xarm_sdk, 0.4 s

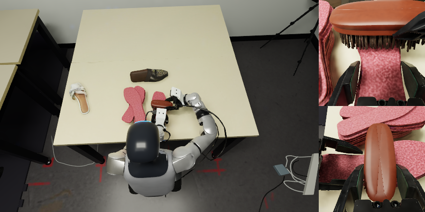R 335 -91 122, 13 85 -50, 99 -17 -2, 43. L 295 -60 77, 86 -9 -50, -15 -98 -8, 58. Camera -139 -43 1031, 46 -1 -89, -5 -100 -1
right.set_servo_cartesian([334.6, -91.2, 121.6, -177.5, -59.7, 78.1])
right.set_gripper_position(444)
left.set_servo_cartesian([295.2, -59.7, 76.7, -170.8, -59.7, -16.8])
left.set_gripper_position(602)

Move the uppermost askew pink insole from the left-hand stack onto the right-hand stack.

right.set_servo_cartesian([334.4, -89.6, 116.4, -177.4, -59.7, 78.1])
right.set_gripper_position(0)
left.set_servo_cartesian([294.0, -61.4, 75.5, -171.0, -59.7, -17.1])
left.set_gripper_position(472)
